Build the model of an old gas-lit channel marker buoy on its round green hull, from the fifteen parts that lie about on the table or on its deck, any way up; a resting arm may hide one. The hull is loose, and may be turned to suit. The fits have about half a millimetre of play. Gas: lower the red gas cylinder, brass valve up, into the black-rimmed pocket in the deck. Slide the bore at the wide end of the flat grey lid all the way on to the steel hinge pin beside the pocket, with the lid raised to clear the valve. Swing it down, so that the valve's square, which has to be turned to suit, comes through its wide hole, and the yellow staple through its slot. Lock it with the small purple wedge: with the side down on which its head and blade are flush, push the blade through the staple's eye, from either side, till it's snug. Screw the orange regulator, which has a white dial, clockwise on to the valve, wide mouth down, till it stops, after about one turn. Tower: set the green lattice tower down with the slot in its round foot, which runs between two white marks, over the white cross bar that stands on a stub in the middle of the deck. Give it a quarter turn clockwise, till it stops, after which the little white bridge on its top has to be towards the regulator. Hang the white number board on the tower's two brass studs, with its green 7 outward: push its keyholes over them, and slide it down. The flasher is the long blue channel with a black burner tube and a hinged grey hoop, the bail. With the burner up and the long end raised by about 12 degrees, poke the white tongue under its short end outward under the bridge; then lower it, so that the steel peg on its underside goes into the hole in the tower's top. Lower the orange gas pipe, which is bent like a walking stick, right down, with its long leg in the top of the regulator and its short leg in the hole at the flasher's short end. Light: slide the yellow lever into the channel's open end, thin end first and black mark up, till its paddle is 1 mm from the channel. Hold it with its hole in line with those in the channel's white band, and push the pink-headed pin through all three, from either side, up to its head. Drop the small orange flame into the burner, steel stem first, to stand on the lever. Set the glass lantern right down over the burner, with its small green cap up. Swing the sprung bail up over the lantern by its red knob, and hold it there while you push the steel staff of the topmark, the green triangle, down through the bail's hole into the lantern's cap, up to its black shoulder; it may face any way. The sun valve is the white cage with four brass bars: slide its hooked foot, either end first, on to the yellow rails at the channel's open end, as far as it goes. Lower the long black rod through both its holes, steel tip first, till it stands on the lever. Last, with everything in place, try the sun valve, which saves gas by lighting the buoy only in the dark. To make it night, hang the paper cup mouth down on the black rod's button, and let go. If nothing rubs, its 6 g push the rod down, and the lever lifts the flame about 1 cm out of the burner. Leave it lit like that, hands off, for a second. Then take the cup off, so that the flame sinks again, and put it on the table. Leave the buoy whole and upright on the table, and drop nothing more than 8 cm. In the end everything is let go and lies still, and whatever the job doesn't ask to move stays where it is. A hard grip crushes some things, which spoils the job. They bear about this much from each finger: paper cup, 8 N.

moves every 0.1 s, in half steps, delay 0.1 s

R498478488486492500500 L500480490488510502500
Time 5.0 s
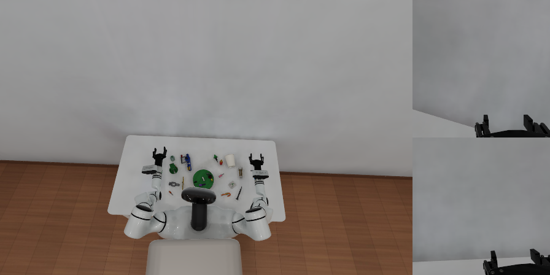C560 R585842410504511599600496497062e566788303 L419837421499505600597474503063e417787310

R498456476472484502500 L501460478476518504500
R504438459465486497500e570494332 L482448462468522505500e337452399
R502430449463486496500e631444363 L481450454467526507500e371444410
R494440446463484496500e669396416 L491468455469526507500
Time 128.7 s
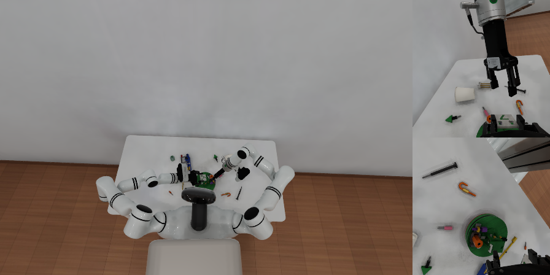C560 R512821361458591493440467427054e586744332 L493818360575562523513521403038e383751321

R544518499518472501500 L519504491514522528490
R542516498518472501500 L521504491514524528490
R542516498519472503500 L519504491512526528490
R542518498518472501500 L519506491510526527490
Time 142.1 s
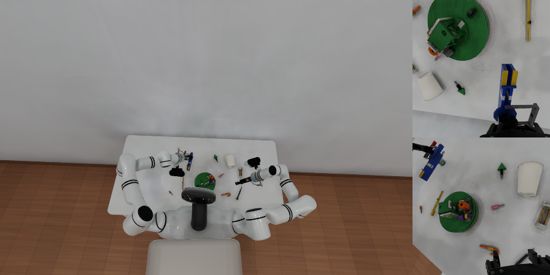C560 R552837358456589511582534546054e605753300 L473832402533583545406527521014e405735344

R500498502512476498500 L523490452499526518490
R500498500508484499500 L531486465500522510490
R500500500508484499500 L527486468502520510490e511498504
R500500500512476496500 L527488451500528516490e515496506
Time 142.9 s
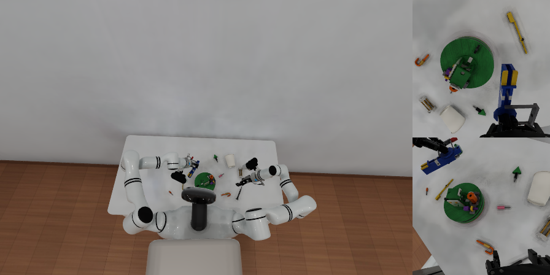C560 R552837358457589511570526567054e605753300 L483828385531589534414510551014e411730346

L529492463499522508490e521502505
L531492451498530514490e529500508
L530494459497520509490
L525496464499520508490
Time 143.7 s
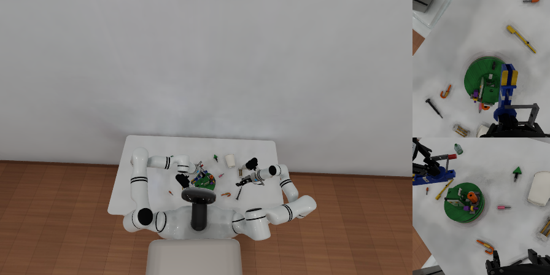C560 R552837358457589511570526567054e605753300 L494826369528593523436500577014e422727349

L512506486497518507490
L507510493498508502490
L506516497500508502490e504524501
L506518497500506502490e504526501
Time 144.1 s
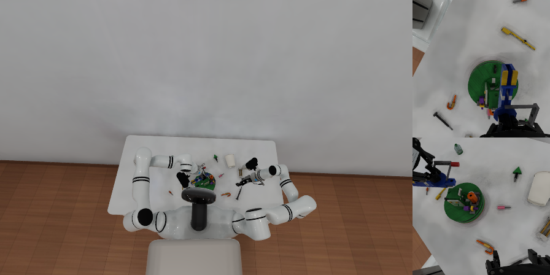C560 R552837358457589511570526567054e605753300 L496828367527595518447498585014e425728349

L503518495498504502490
L503514495498506502490
L503514495500506502490
L504514497500506502490
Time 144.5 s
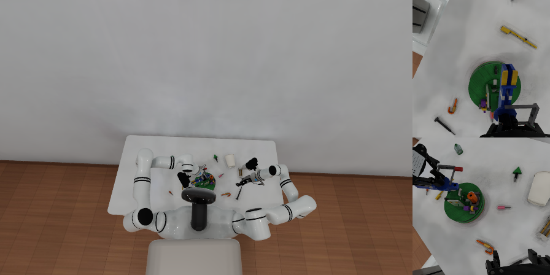C560 R552837358457589511570526567054e605753300 L497831366526595517451498587014e426731349

L504508499
hold
hold
hold
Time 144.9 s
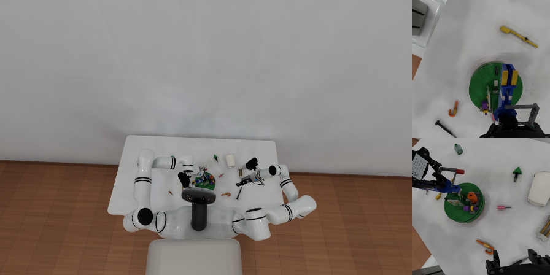C560 R552837358457589511570526567054e605753300 L497833366526595516453498588014e427733349

hold
L502506500500496498490
L502512500500492498490
L500510498
L504504497
L504502501
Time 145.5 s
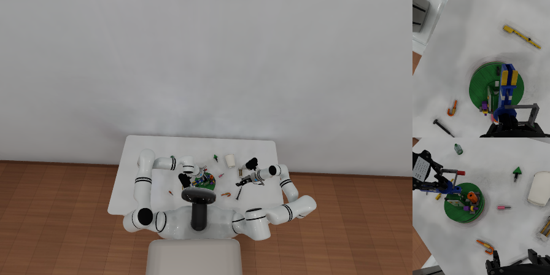C560 R552837358457589511570526567054e605753300 L497834366526595517450498587014e427734349

L505500503e500514498
L507500503e500514498
L505504503
L509500505
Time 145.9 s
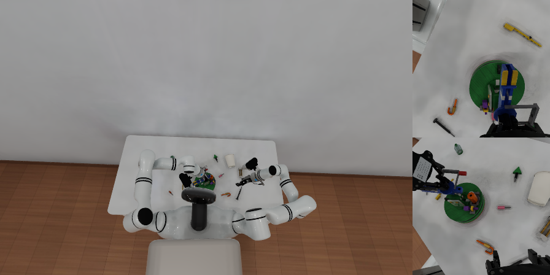C560 R552837358457589511570526567054e605753300 L499834367526595517450498587014e428735349

L505500503
hold
hold
hold
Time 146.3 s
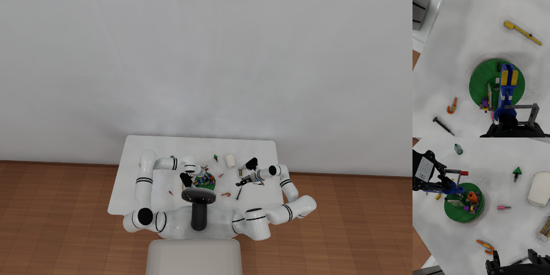C560 R552837358457589511570526567054e605753300 L499834367526595517450498587014e428736349

L500500500500500498490
L500500498501500496490
L498502498505500491490
L496502499506500489490
L493502497506500487490
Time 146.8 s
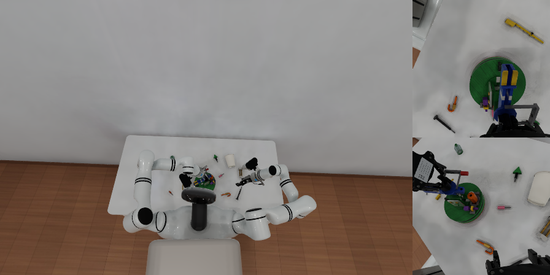C560 R552837358457589511570526567054e605753300 L499835367530594519450498587014e425737349

L493502497508500487490
L494502499506498489490
L495502497506500489490
L495502497506500489490e461532486
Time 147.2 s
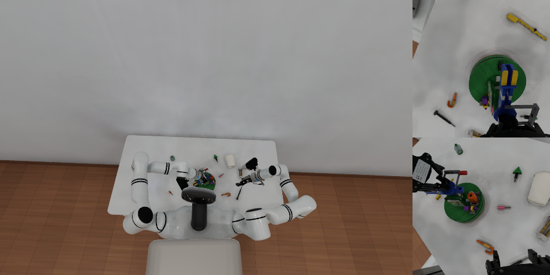C560 R552837358457589511570526567054e605753300 L499835367537590524449498586014e419740348

L495504497504500489490e461536482
L497504496503500493490
hold
hold
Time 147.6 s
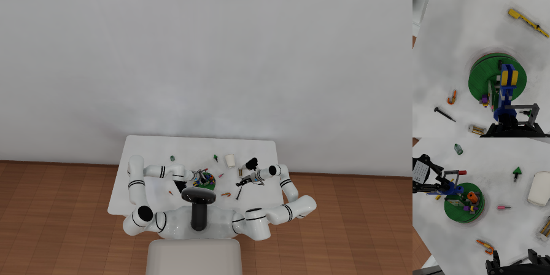C560 R552837358457589511570526567054e605753300 L498835366542587527450498586014e413745345

hold
hold
L500502498500500498514
L500502498500500498508
L500502498498500500505
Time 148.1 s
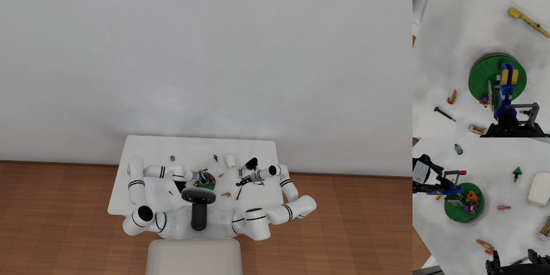C560 R552837358457589511570526567054e605753300 L498836366542587527450498586019e413745345

L502498498
hold
hold
hold
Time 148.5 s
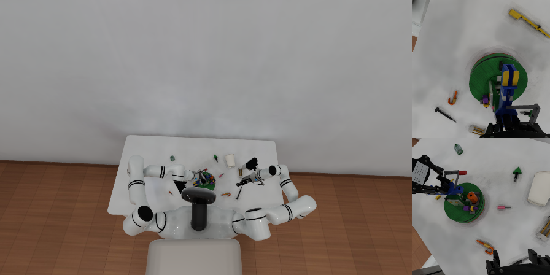C560 R552837358457589511570526567054e604753300 L498835366542587526450498587022e413745345

hold
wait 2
R489512496503488493464 L483478494498496498500
R478526491508474487464 L466456487497494496500
R470528490510470486477 L448472494491482495500
